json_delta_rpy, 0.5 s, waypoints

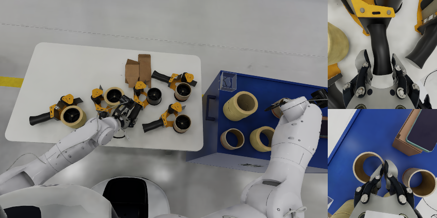R 382 -841 235, 25 -60 -76, -92 -39 0, 4. L 430 -121 39, 47 -46 -76, -59 -80 12, 54. Camera 154 -205 934, 34 -8 -94, -3 -100 8

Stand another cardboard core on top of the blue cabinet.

{"right": {"position": {"x": -2.5, "y": -1.9, "z": -14.7}, "rotation": {"roll": -0.4, "pitch": 0.0, "yaw": -0.1}, "grip": 0.00}, "left": {"position": {"x": -0.3, "y": -0.2, "z": -0.1}, "rotation": {"roll": 0.1, "pitch": 0.1, "yaw": 0.0}, "grip": 0.11}}
